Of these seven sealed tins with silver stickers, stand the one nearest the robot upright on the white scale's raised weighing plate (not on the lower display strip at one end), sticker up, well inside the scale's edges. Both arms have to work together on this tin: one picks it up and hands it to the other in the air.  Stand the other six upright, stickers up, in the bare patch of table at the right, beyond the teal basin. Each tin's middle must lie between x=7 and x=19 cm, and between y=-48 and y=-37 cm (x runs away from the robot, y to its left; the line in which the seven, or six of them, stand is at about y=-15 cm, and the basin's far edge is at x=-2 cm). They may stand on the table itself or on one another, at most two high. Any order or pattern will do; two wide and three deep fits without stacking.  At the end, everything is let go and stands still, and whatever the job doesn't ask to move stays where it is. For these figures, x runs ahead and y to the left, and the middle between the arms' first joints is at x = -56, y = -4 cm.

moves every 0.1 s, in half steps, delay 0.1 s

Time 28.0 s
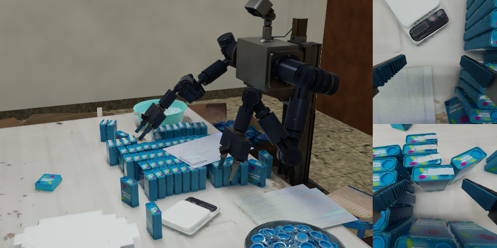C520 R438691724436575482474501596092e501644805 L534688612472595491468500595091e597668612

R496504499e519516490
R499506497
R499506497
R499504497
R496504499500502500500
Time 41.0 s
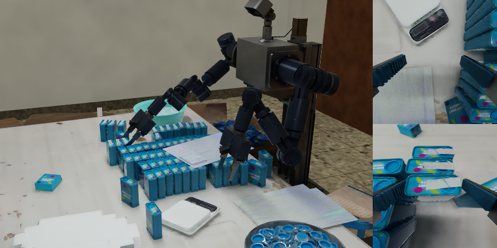C520 R423697713434571475464500593091e507642795 L534688612472595491468500595092e597668612

R495510496500500500478
R501502498500500500478
R500500500500500500486
R500500500500500500486
R500500500500500500486
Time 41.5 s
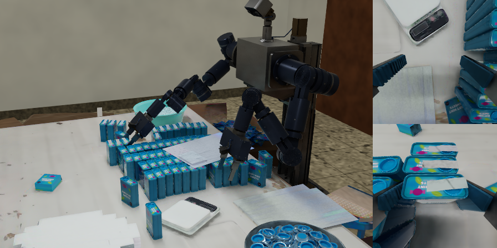C520 R422698713434571474464500593084e507641794 L534688612472595491468500595092e597668612

R513458507
R523416513
R524404515
R523404519
R526402518
R526404516
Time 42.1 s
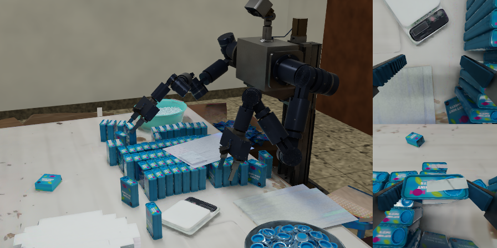C520 R431671716435571474463500593084e502639799 L534688612472595491468500595092e597668612

R514444509
R501488503e506506494
Re508508494
hold
hold
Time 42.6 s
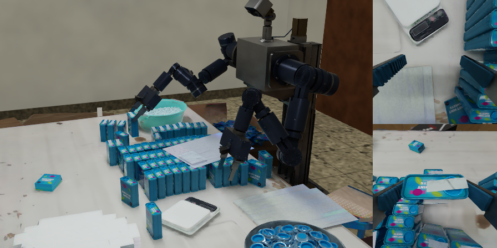C520 R431666718434571474464500593084e501638799 L534688612472595491468500595092e597668612

hold
hold
hold
R426506569500516500490e482498527
R284518735500550500490e446494585
R334514691502540501490e459494568
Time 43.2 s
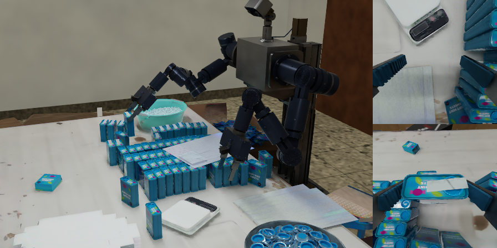C520 R410669739431571485479500598084e498637805 L534688612472595491468500595092e597668612

R339510746502546501490e460488581
R385506680498532499490e472492560
R423504651500526500490e481492548
R459500585500514500490e491496526
R487500531
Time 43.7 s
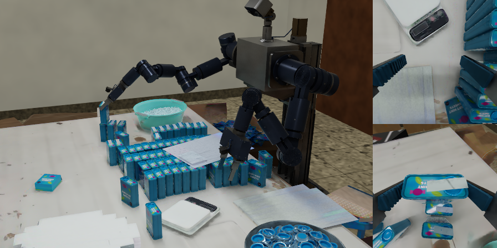C520 R384671782430571505507499600084e490636820 L534688612472595491468500595092e597668612

hold
hold
hold
R500508500
R500516500
R500516500
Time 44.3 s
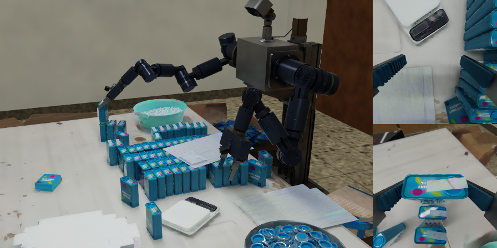C520 R384672781429571504506500600084e489636821 L534688612472595491468500595092e597668612

R500512500
R501506498500500500514
R500502500500500500508
R500500500
hold
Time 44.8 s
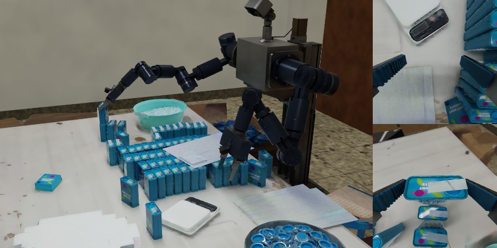C520 R384673781429571504506500600092e490636821 L534688612472595491468500595092e597668612

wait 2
R502476501
R500450500
R520444492
R540446484
R547446483e505506487
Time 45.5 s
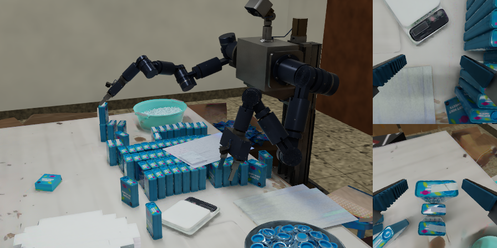C520 R388663779430571504505499600092e489634820 L534688612472595491468500595092e597668612

R546448485e507506481
R527470489
R507496498
hold
hold
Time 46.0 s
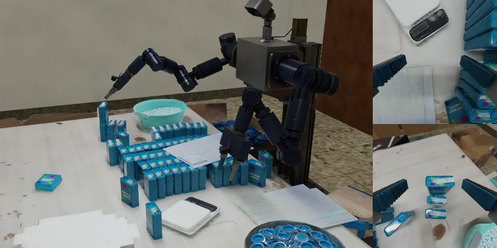C520 R394656777430571504506500600092e490635817 L534688612472595491468500595092e597668612

R499502491499500502500e501500498
R498508465500496506500e505502493
R500520434502492511500e508504484
R507532405503488516500e513506477
R513544381503482516500e516506472
R525558366501478515500e518508466
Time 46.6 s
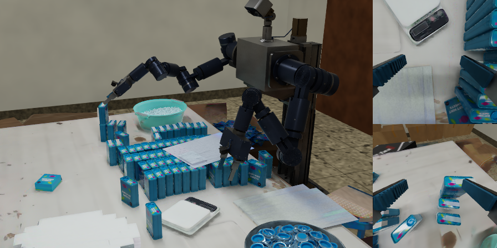C520 R394661757422562499497498600092e492636813 L534688612472595491468500595092e597668612

R537568362499474515500e522512468
R549578364500472513500e524514468
R555582375499472510500e524512468
R559580394498474506500e523512472
R557570412497478501500e522510474
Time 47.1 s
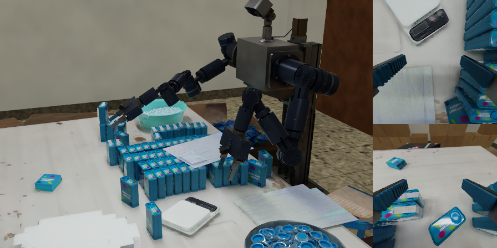C520 R409683721419553476471500596091e498638805 L534688612472595491468500595092e597668612

R546554438497484501500e518508481
R530534464500490500500e510506489
R510512489e504502495
hold
hold
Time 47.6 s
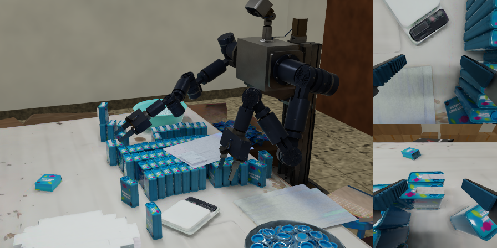C520 R414689714420553471466500594091e500640802 L534688612472595491468500595092e597668612

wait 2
R500502500
R500504500
R501504498
R500504500
R502506501e514516497
R502506501e515518495
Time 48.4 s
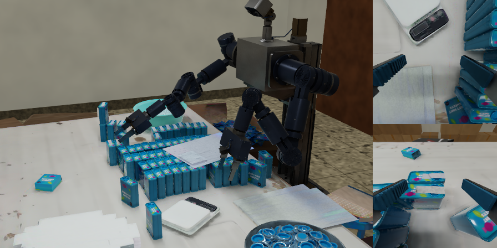C520 R414690714421553471466500594091e501641801 L534688612472595491468500595092e597668612

R503506499
R501506498
R500504500
R500504500
R500506500
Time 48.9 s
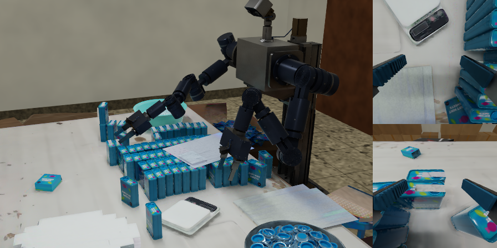C520 R414691714420553471466500594091e503642801 L534688612472595491468500595092e597668612

R500500500
R500500500
R500500500
R502498501
hold
